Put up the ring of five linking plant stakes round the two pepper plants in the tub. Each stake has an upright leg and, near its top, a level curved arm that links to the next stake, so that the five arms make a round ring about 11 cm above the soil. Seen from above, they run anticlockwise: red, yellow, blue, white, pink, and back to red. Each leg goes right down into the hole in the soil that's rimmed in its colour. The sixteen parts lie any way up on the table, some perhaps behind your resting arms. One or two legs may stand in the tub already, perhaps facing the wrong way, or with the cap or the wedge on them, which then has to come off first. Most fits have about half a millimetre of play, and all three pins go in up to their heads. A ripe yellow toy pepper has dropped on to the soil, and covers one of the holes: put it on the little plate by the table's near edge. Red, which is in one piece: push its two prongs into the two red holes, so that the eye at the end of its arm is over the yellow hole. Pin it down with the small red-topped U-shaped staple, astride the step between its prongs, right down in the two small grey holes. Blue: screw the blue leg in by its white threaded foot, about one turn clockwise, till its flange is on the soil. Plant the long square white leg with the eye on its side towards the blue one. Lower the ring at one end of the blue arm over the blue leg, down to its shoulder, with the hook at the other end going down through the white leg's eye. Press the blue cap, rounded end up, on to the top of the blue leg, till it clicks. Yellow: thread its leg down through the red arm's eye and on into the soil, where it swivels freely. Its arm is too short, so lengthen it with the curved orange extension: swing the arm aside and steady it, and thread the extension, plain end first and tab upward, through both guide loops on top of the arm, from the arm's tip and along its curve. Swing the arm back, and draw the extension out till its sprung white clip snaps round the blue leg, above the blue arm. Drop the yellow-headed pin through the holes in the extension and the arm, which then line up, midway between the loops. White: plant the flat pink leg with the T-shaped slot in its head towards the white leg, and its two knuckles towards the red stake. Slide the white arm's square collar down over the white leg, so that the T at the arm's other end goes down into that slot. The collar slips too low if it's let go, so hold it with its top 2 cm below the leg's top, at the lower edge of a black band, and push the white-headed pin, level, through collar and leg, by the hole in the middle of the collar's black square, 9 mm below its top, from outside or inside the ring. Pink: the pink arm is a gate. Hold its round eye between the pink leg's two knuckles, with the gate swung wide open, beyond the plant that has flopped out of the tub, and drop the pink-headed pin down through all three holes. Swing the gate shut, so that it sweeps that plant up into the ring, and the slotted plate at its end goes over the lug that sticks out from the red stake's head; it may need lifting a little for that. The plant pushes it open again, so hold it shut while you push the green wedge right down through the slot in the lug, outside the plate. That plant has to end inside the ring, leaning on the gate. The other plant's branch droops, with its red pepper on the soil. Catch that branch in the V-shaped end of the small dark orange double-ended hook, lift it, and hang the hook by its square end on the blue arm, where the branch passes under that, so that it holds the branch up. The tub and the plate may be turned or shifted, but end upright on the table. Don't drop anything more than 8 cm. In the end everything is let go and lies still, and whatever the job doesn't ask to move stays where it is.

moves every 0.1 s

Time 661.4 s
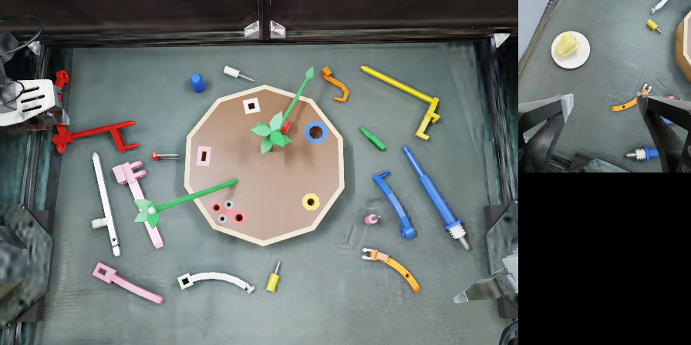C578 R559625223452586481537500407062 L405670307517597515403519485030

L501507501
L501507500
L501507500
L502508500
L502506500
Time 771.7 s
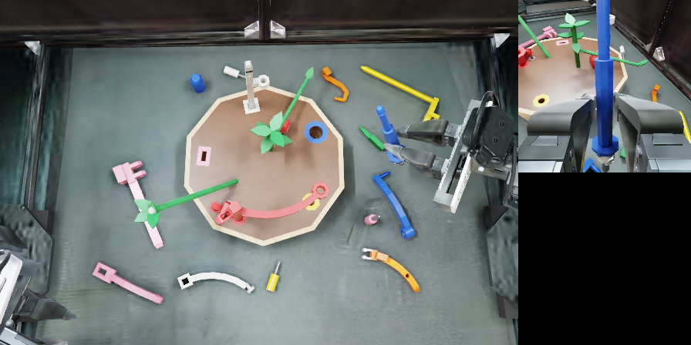C578 R541638288416540538460504408015 L438627224546587481537501593024

R467488515506482513490
R470489513503482514490
R473489513502482514490
R477491512501481513490
R479493511500481513490
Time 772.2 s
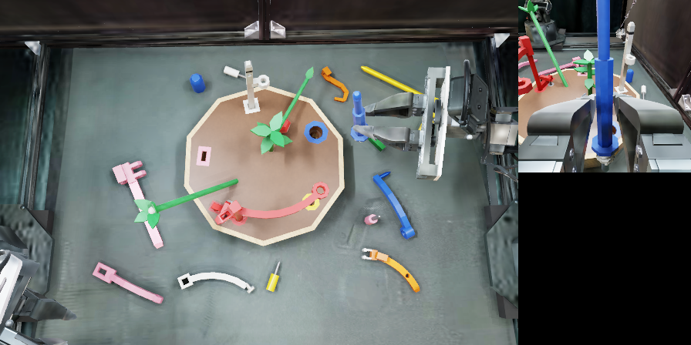C578 R529634293403521514486504401015 L438627224546587481537501593024

R481494508499481513490
R483495508498481513490
R485496507498481513490
R488497507498482512490
R493498504498488508490
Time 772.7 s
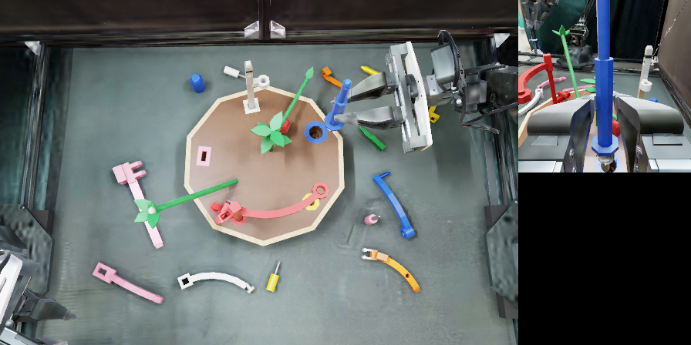C578 R522632296401504486514502401015 L438627224546587481537501593024

R495500504498493505490
R495503503499496503490
R495504503499497502490
R495503503499497502490
R494503503499497502490
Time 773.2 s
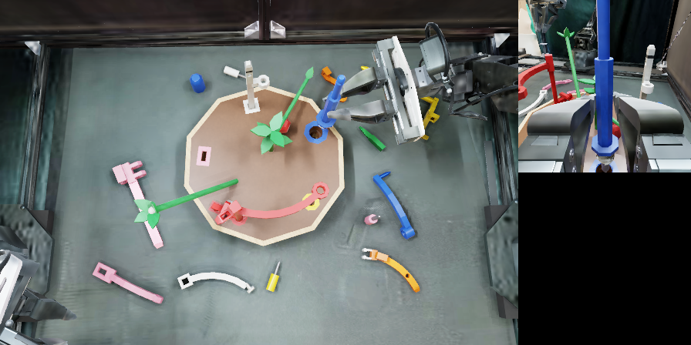C578 R520634298402501480520502402015 L438627224546587481537501593024

R494503503499497502490
R496502500499498502490
R498500499
R499498498
R499498499
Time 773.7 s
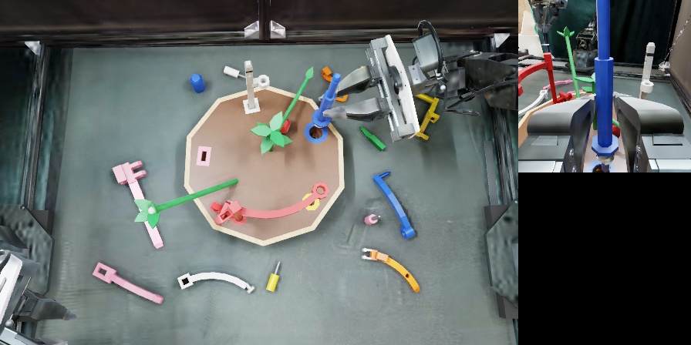C578 R519635299402500479521501402015 L438627224546587481537501593024

R499498498
R499498498
hold
R499498498
R500498499
R500498499
R500498499
R500498499
R500498499
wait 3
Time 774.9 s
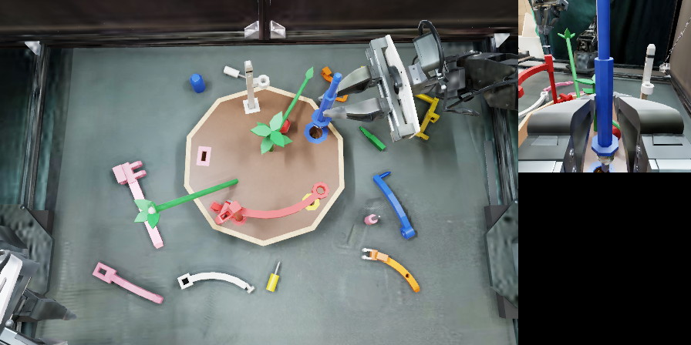C578 R519635298402499478522501402015 L438627224546587481537501593024

hold
R500501499
R500503498
R500504498499500500490
R500505498
R501505497498500500490
R501505497
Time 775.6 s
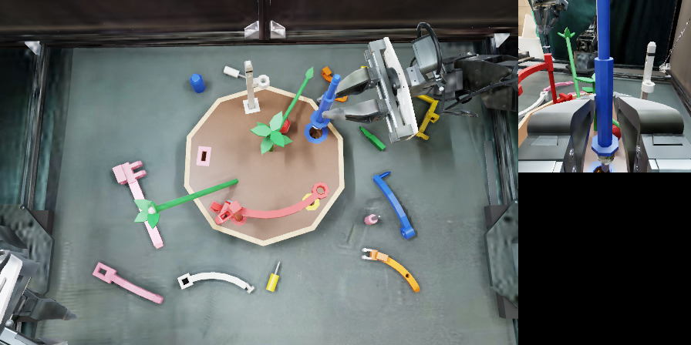C578 R519636298402498478522501402015 L438627224546587481537501593024

R501504497
R501503497
R501502497
R502502498
R502502498
R502502498
R502502498
R501502498
R501502498
R501502498
R501502498
R501502498
hold
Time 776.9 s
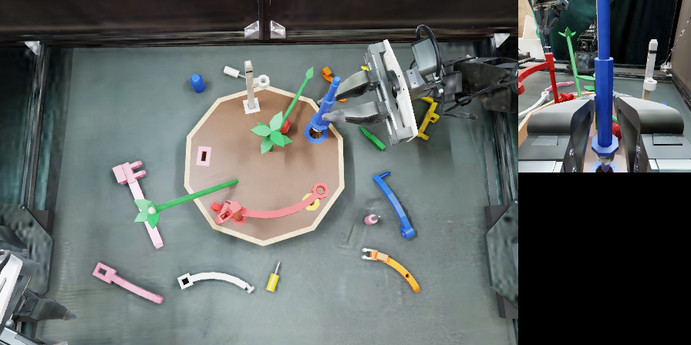C578 R519637298402498478522500402015 L438627224546587481537501593024

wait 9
R501500501
R501501502
R501501502
hold
hold
hold
R500501501
hold
R500502501
